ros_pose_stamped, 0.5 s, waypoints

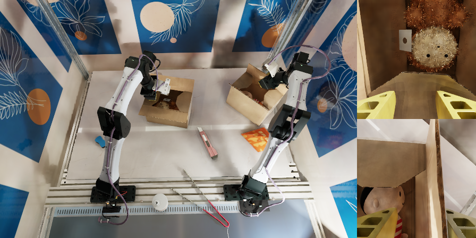R 509 -430 198, 56 40 -73, 68 -72 13, 38. L 446 113 178, 13 -22 -97, -97 19 -17, 36. Camera -169 -5 998, 50 0 -87, -1 -100 -1
right_pose: {position: {x: 0.5093, y: -0.4301, z: 0.1984}, orientation: {x: -0.854, y: -0.367, z: -0.359, w: 0.078}}
right_gripper: {position: 0.0376}
left_pose: {position: {x: 0.4465, y: 0.1134, z: 0.1784}, orientation: {x: 0.623, y: -0.772, z: 0.125, w: 0.019}}
left_gripper: {position: 0.0363}

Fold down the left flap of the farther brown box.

right_pose: {position: {x: 0.4916, y: -0.4173, z: 0.1826}, orientation: {x: -0.873, y: -0.348, z: -0.313, w: 0.133}}
right_gripper: {position: 0.0363}
left_pose: {position: {x: 0.4426, y: 0.1110, z: 0.2048}, orientation: {x: 0.615, y: -0.775, z: 0.146, w: -0.007}}
left_gripper: {position: 0.0362}
